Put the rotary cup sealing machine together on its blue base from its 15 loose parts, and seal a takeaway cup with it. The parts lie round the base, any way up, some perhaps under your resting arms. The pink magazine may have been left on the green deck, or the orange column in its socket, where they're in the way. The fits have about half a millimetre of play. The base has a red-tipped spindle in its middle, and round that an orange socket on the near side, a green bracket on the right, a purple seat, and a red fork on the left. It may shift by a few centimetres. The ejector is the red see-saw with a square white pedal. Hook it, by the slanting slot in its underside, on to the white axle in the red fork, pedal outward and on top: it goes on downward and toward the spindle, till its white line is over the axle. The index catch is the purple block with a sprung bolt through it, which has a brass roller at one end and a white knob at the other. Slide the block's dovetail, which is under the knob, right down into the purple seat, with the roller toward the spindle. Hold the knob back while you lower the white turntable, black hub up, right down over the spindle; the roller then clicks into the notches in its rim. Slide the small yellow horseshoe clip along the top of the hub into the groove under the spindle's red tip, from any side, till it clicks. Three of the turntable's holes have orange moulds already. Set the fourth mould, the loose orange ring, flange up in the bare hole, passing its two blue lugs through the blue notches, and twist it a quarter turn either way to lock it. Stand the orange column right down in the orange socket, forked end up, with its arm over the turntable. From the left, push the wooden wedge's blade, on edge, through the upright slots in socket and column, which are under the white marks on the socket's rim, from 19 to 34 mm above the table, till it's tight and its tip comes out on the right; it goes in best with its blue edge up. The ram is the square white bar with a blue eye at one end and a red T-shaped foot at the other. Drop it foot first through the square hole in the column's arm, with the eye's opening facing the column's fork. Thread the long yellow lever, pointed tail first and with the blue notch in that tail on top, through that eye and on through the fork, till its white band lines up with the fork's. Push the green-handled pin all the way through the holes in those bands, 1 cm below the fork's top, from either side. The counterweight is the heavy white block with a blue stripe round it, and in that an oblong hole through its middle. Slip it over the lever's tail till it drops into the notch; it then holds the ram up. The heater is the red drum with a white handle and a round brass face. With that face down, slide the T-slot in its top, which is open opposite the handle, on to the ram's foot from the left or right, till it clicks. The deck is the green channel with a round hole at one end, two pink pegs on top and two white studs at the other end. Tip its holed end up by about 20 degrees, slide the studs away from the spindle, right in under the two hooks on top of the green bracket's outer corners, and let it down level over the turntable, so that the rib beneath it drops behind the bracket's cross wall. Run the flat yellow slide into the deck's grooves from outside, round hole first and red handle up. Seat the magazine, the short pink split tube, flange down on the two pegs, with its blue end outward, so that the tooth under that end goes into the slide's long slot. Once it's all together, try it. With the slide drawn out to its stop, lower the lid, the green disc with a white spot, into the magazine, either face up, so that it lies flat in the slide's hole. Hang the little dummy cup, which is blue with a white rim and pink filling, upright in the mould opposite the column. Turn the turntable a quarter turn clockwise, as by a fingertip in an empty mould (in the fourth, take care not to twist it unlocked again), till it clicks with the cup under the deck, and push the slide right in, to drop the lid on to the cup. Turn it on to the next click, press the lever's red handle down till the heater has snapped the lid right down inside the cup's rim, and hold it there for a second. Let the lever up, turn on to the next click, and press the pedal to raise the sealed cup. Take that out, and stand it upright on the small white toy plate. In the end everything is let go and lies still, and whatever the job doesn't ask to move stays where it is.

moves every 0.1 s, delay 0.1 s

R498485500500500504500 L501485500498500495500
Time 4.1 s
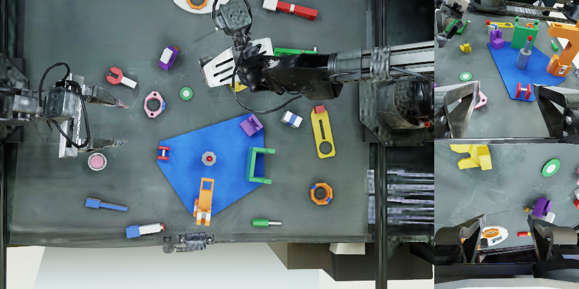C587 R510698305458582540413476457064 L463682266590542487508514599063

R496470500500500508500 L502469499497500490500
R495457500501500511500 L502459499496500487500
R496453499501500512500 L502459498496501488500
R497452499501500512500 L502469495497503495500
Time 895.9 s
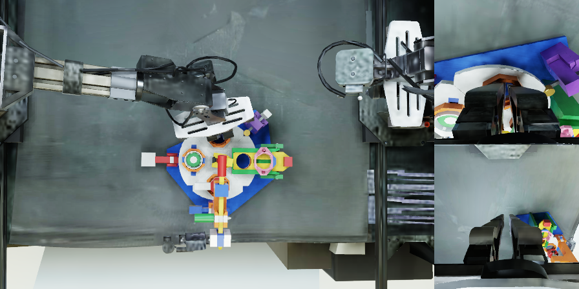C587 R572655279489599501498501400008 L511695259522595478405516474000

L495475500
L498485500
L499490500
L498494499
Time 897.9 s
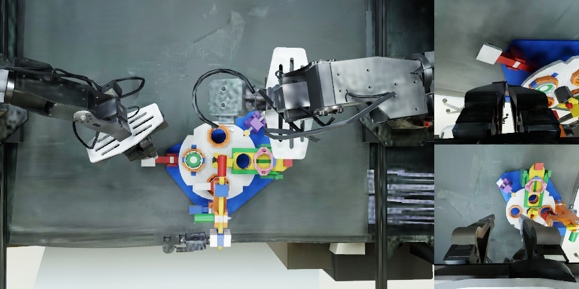C587 R528651267493600501497501400039 L475688248538586466415517449000

R462501480500500503508 L486527496499499503500
R463503480500500503507 L489520496500500504500
R465504479500499503500 L490515497500501504500
R466505478500499503507 L490514497501501504500
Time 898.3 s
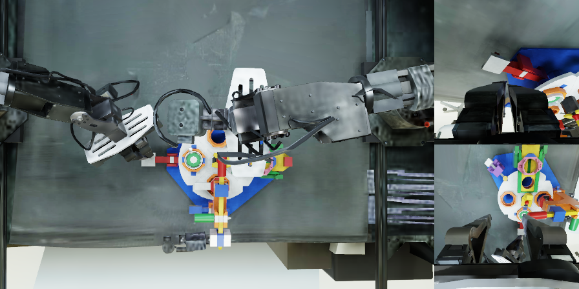C587 R514656260493600501496501400047 L474692248539585465417517448000

R467506477500500504507 L491514497501501504500
R468506477500500504500 L491513496500501504500
R470510478500499504507 L491513497500501504500
R472513479499499504506 L491513497500501504500
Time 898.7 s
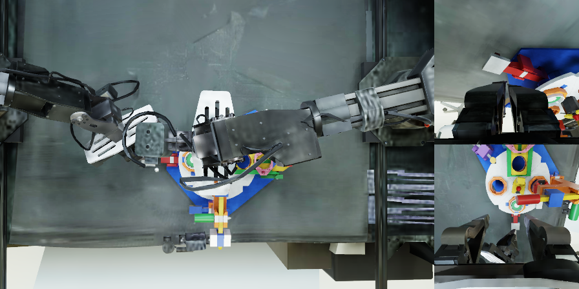C587 R503663254493600502496502400056 L474693248539585465417517447000

R478510483499499503500 L491514497501501504500
R484512486499499504500 L491514497501501504500
R490513490500500504500 L491514497501501504500
R493514492500500504500 L491514497500501504500
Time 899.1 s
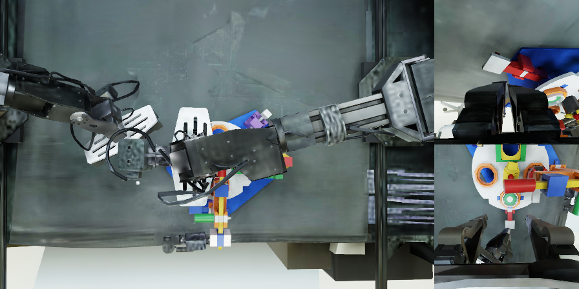C587 R497671250493600502496501400059 L474693248540585465417517448000

R497507494 L491514497500501504500
R500504496 L491514498501501504500
R501504497 L491514497501501504500
R502504497 L491513498501501504500
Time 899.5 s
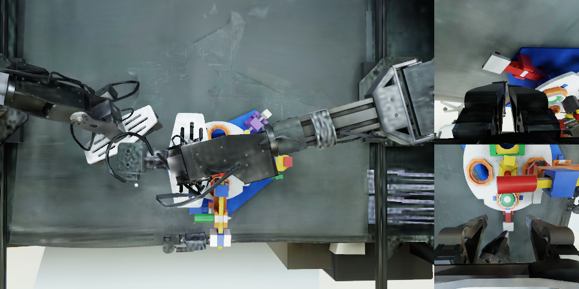C587 R496677249492600502496501400059 L474693248540585465417517448000

R501502497 L491513497500501505500
R502500497 L491513497500500505500
R502499497 L492513498500500504500
R501498497 L492513498501500504500
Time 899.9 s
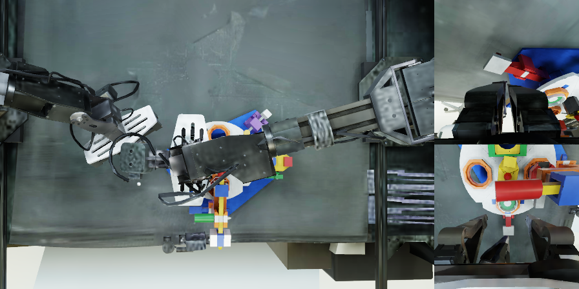C587 R496681249492600502496501400059 L473693248539585465416517448000

R501498497 L492513498501501504500
R501498497 L492513497500501504500
R501494497 L492513497500501504500
R501491497 L492513497500501504500
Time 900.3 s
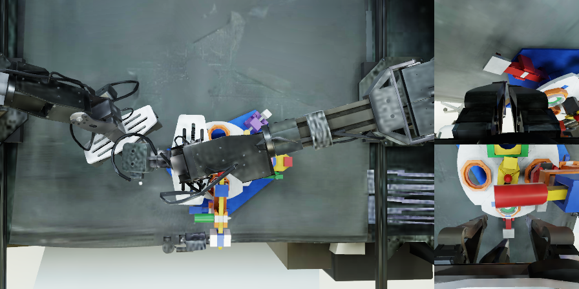C587 R496684249492600502496501400059 L473693248539585465417517448000

R501490497 L492513497501501504500
R501490497 L492513497501501504500
R501490497 L492513497500501504500
R500490497 L492513497500501504500
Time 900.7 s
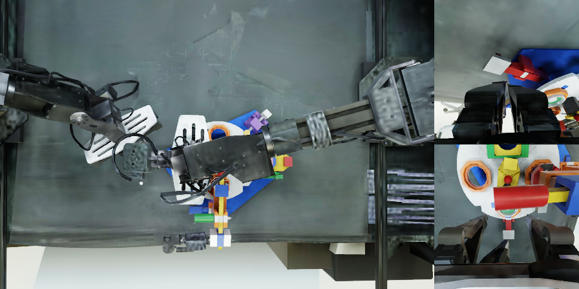C587 R496684249492600502496502400059 L473693248539585465416517448000

R500490498 L492513497500501504500
R500490498 L492513497501501504500
R500490498 L492513498501501504500
R500490498 L492513497501501504500
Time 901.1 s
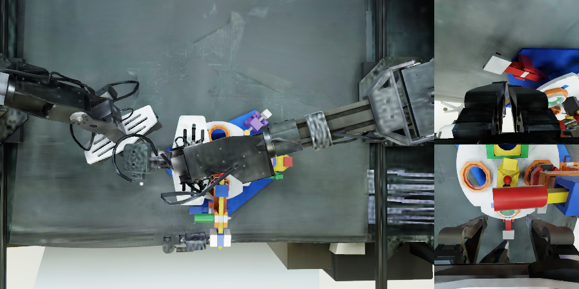C587 R496685249492600502496502400059 L473693248539585465416517448000

R500490498 L492513497500501504500
R500489498 L492513497500501504500
R500492498 L492513497500501504500
R500496499 L492513497501501504500
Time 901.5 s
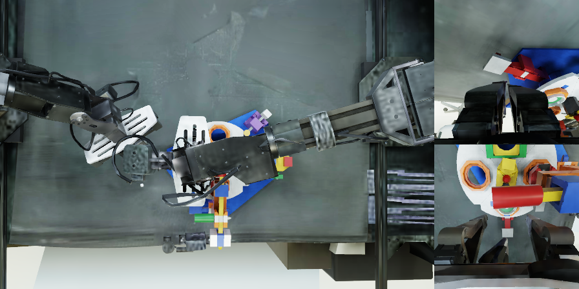C587 R496683248491600502496501400059 L473693248539585465416517448000

R499498500 L492513497501501504500
R500498500 L492513497500501504500
R500498500 L492513497500501504500
R500498500 L492513497500501504500
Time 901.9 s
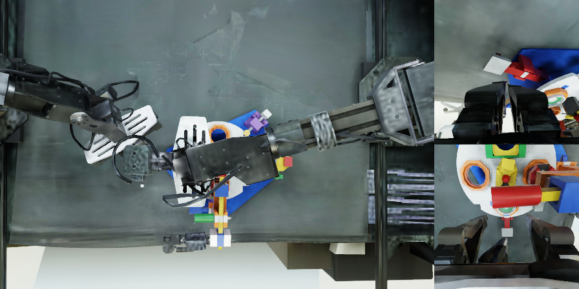C587 R496683248490600502496501400059 L473693248539585465417517448000

R500498500 L492513498501501504500
R500497500 L492513497501501504500
R500498500 L492513497500501504500
R499498500 L492513497500501504500
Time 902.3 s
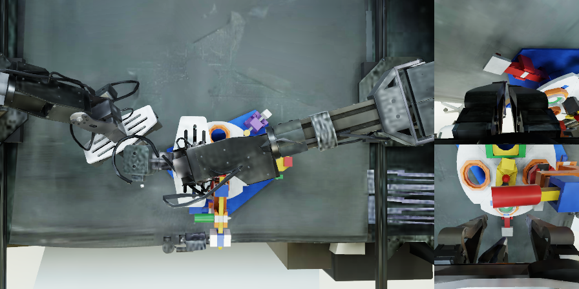C587 R496682248490599502496501400059 L473693248539585465416517448000

L492513497500501504500
L492513497501501504500
L492513497501501504500
L492521498501501504500
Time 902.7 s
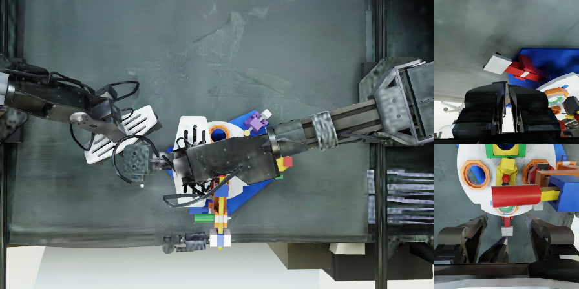C587 R496682248490599502496501400059 L473693248539585465416517448000

L493527497500501504500
L492525497500501504500
L491525498500500504500
L491526498501500504500
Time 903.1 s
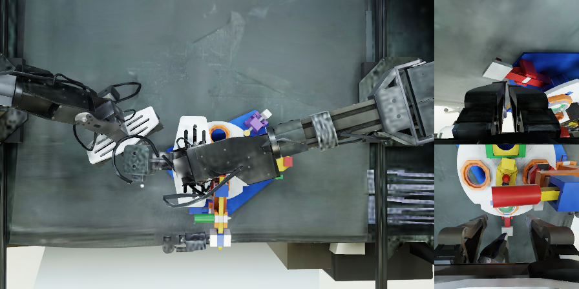C587 R496682248490599502496501400059 L474696248539585465416517448000

L491525499501500504500
L491523498501501504500
L490522497500501504500
L489521497500501504500
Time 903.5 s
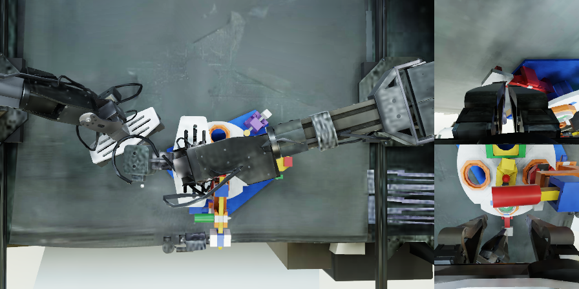C587 R496682248490599502496501400059 L474700248539585465416517448000

L489521498500500504500
L489521498501500504500
L490520498501500504500
L489518497501501504500
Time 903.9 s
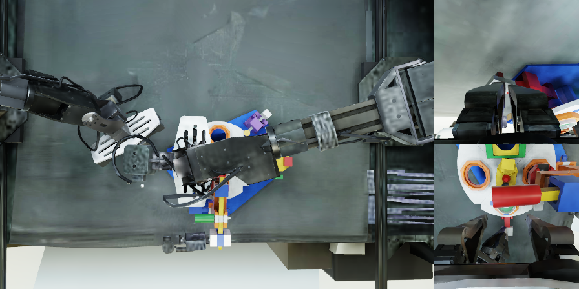C587 R496682248490599502496501400059 L474703248540585465417517447000

L489516497501501504500
L488514497501502505500
L488514498501502505500
L489514498501501504500
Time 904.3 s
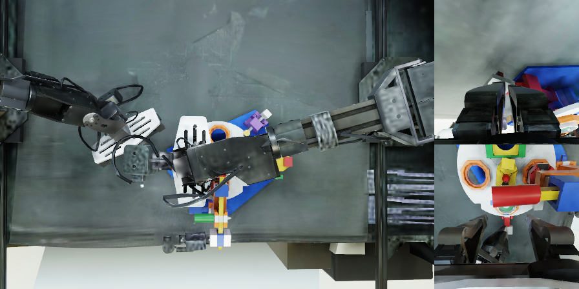C587 R496682248490599502496501400059 L474703248540585465417518448000

L490513498500501504500
L489514498500501504500
L489514498501501505500
L488514498501501505500
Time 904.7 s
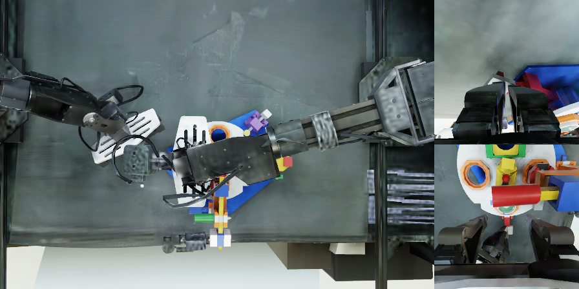C587 R496682248490599502496501400059 L474703248540585465417518448000

L489514498501501505500
L490513498500500504500
L490513498500500504500
L489514498500501504500
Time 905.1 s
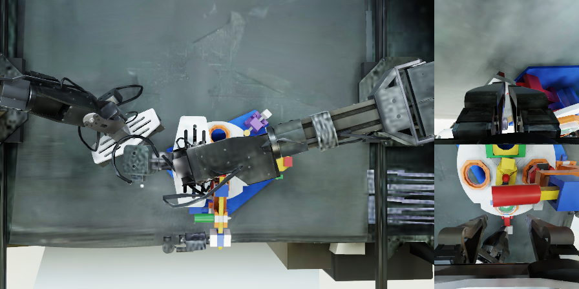C587 R496682248490599502496501400059 L474703248540585465417517447000

L490514498501501504500
L489513498501501504500
L489513498501501505500
L489513499501501505500
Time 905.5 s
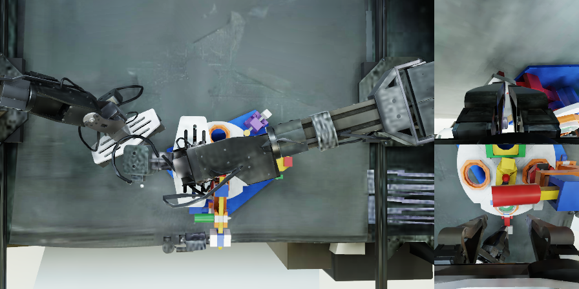C587 R496682248490599502496501400059 L474703248540585465417518448000

L489513498501501504500
L491512498500500504500
L491512498500500504500
L489515498501501504500
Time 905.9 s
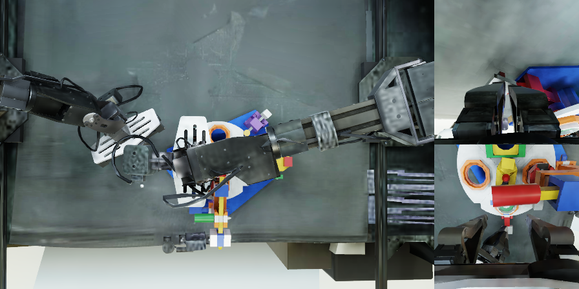C587 R496682248490599502496501400059 L474703248539585465417517448000

L488517498501501504500
L487520498501501504500
L487521499501501504500
L487518498501501505500
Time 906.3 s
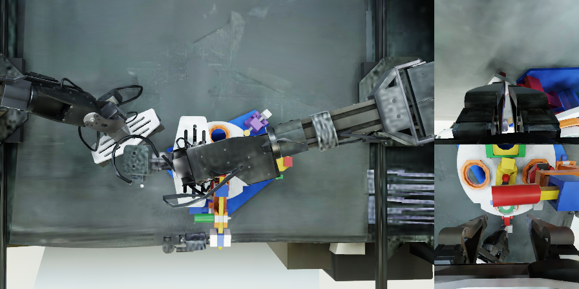C587 R496682248490599502496501400059 L473705248540585465417518448000

L487516497500500505500
L488514498500501504500
L488515498501501504500
L488514498501501505500
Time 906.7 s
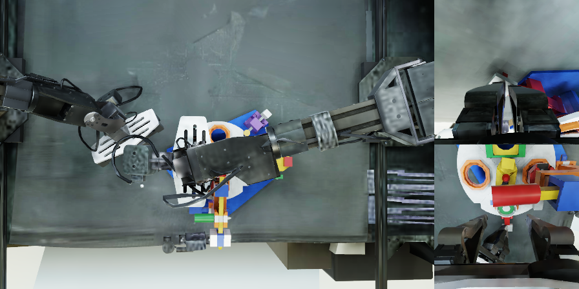C587 R496682248490599502496501400059 L473705248540585465417517448000

L488514498501501505500
L488514498501501505500
L488514498501501504500
L488514498501501504500
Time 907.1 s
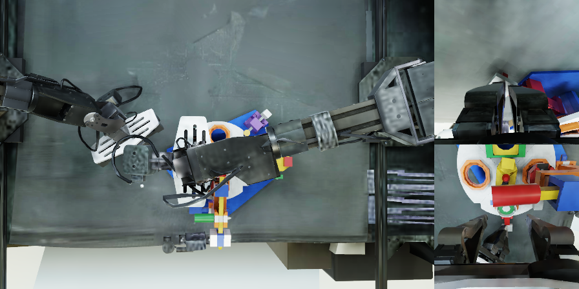C587 R496682248490599502496501400059 L473706248540585465417517448000

L489514498501501504500
L488514498501501505500
L488514498501501505500
L488514498501501504500
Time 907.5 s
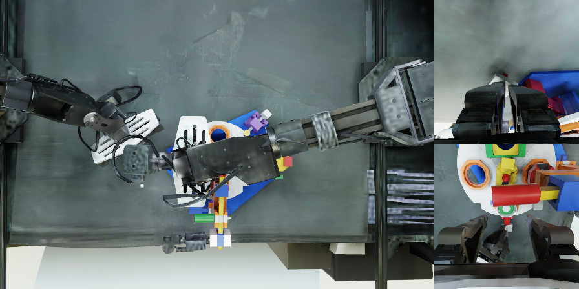C587 R496682248490599502496501400059 L473706248540585465417517447000

L489514498501501504500
L489514498501501504500
L489513498501501504500
L488514498501501505500
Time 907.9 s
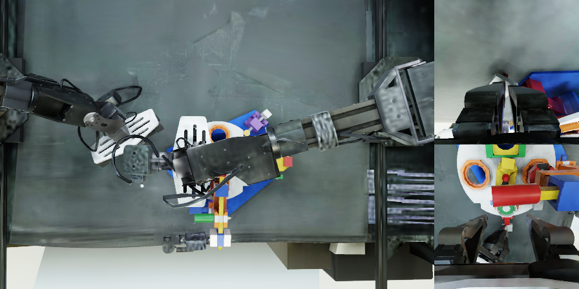C587 R496682248490599502496501400059 L473706248540585465417517447000

L489513498501501504500
L488514498501501504500
L489513498501501504500
L489513498501501504500
L488514498501502505500
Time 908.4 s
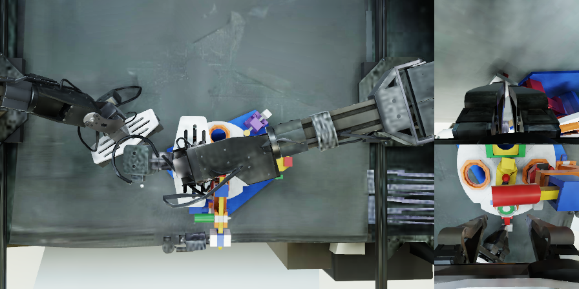C587 R496682248490599502496501400059 L473706248540585465417517447000

L489513498501501504500
R500507500 L489513498501501504500
R499514500 L489514498501501504500
R500513500 L489514498501501505500
R501516501 L489514498501501505500
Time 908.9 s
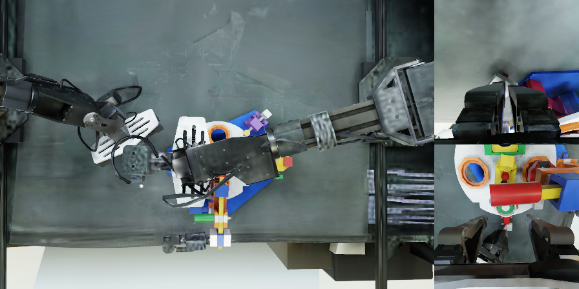C587 R495684248489599501496501400059 L473706248540585465417518447000

R501516501 L488514498501501504500
R502517500 L489513498501501504500
R502513500 L489514498500501504500
R503512500 L489514498500501505500
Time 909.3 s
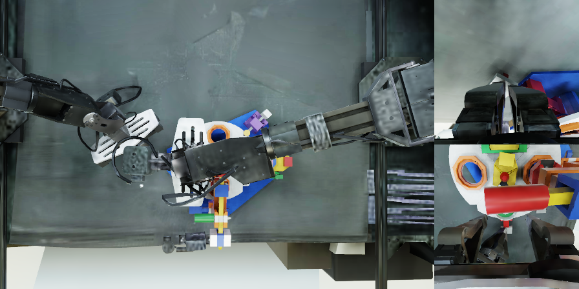C587 R495687248489599501496501400059 L473706248540585465417518447000

R502512502 L489514498501501505500
R502512500 L489514498501501505500
R502513500 L489513498501501504500
R502512501 L489514499501501504500
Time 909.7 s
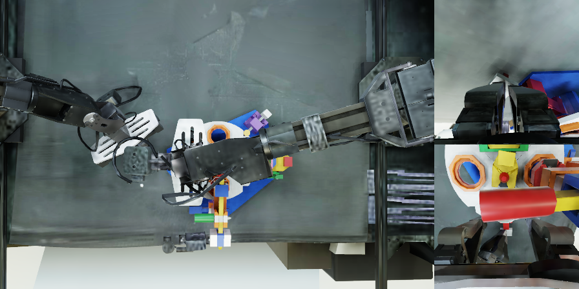C587 R495690248489599501496501400059 L473706248540585465417517447000

R503509502 L489514499501501504500
R503507501 L489513499501501504500
R504505501 L489513498501501505500
R503504501 L489513499501501504500
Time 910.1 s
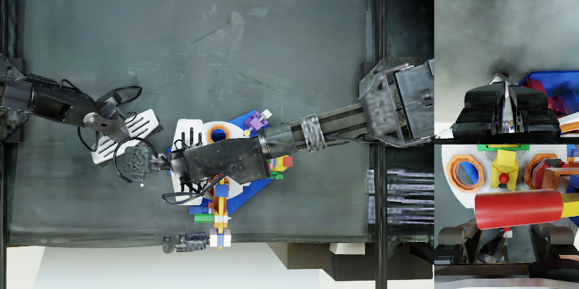C587 R495691248489599501496501400059 L473706248540585465417517447000

R503505501 L489514498501501504500
R503504501 L489514498501501504500
R503505501 L489514498501501505500
R503505501 L489514498501501505500
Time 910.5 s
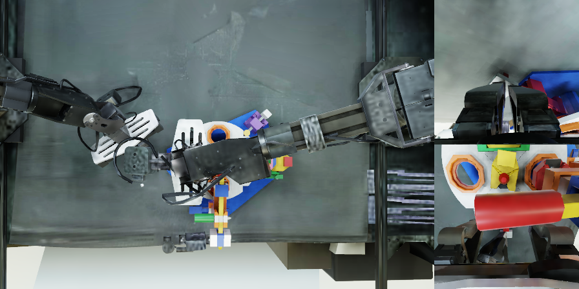C587 R495691248489599501496501400059 L473706248540585465417518447000

R503504501 L489513498500501504500
R503504501 L490513499501501504500
R503504501 L489514498501501504500
R502503501 L489514499501501505500
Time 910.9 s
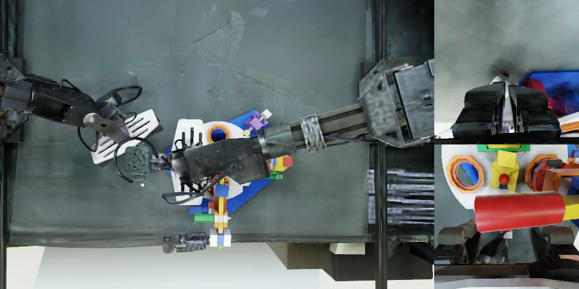C587 R495692248489599501496501400059 L473706248540585465417518448000

R502502500 L489514499500501505500
L489514498500501504500
L489514498501501504500
L489514499501500505500
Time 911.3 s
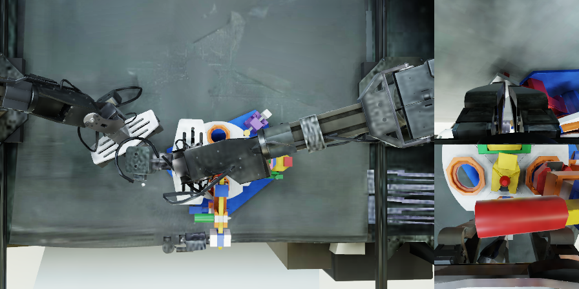C587 R495692248490599501496501400059 L473706247540585465416517448000

L489513499501500505500
L489514499501501504500
R500500500499499500460 L490513499501501504500
R500500500499499500460 L490513499501501504500
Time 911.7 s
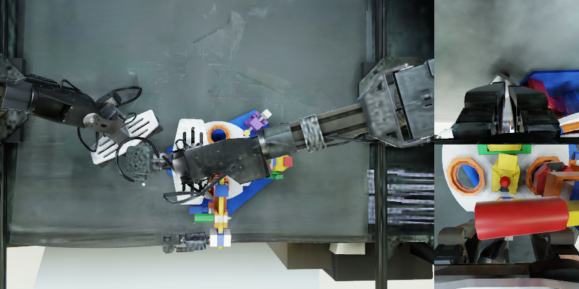C587 R495692248490599502496501400053 L473706247540585465416517448000

R500500500500499500460 L490513499501501504500
R500499501500499500463 L490513499501500504500
R500499501500499500463 L490513499501500504500
R500499499500499500463 L490513499501500504500
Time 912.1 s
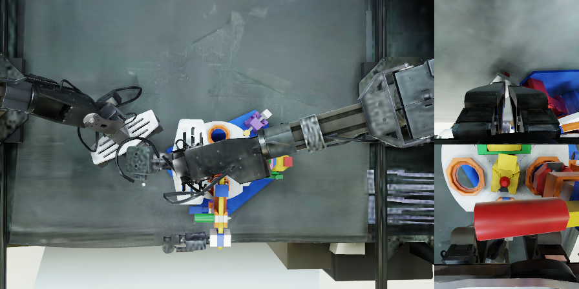C587 R495692248490599501496501400038 L473706247540585465416518448000

L490513500501501504500
L490513500501501504500
L490513499501501504500
L490513499501500505500
L490513499501500505500
L490513499501501504500
L490514499501501504500
L490514499501501504500
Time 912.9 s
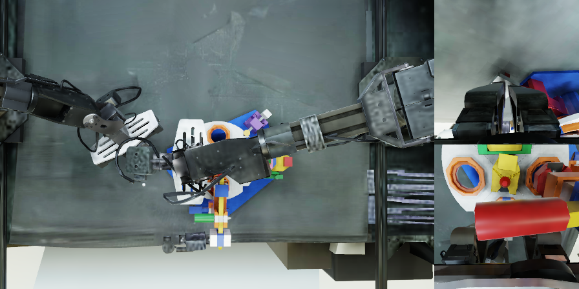C587 R495692248490599501497501400038 L473706247539585465417517448000

L490514499500501504500
L490513499500501504500
L489514500501501504500
L489514501501500504500
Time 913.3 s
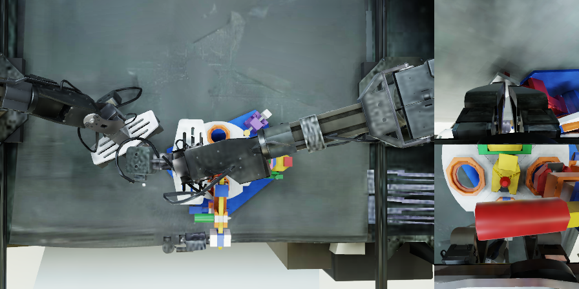C587 R495692248490599501497501400038 L473706247540585465416517448000

L489514500501500505500
L488499500501500505500
L487484500501501504500
L489479499501502503500
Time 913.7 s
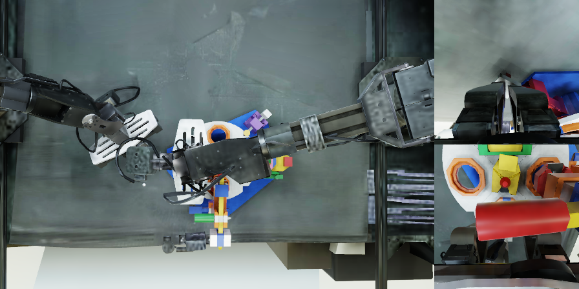C587 R496692248490599501497501400038 L472704248538586465417516447000

L492483499501502502500
L495492499
L496498499
L497502499
